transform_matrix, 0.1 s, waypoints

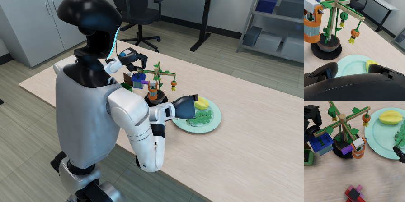R 299 -120 151, 66 62 -42, 75 -56 36, 50, tips -36 53 135, -38 111 127, -59 42 53. L 335 136 181, 41 -49 -77, 68 -40 61, 0, tips 22 82 114, 22 89 116, 54 44 49. Camera -220 -413 694, 55 48 -68, 66 -75 0
right matrix: 0.014 0.747 0.665 0.299 0.548 -0.562 0.620 -0.120 0.836 0.356 -0.418 0.151; gripper: 0.050; thumb: -0.036 0.053 0.135; index: -0.038 0.111 0.127; middle: -0.059 0.042 0.053
left matrix: 0.607 0.684 0.405 0.335 0.775 -0.398 -0.490 0.136 -0.174 0.612 -0.772 0.181; gripper: 0.000; thumb: 0.022 0.082 0.114; index: 0.022 0.089 0.116; middle: 0.054 0.044 0.049

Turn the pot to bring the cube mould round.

right matrix: 0.015 0.749 0.662 0.299 0.545 -0.561 0.623 -0.120 0.838 0.351 -0.417 0.151; gripper: 0.056; thumb: -0.036 0.054 0.134; index: -0.038 0.110 0.127
left matrix: 0.614 0.681 0.398 0.325 0.770 -0.409 -0.490 0.133 -0.171 0.607 -0.776 0.179; index: 0.022 0.089 0.117
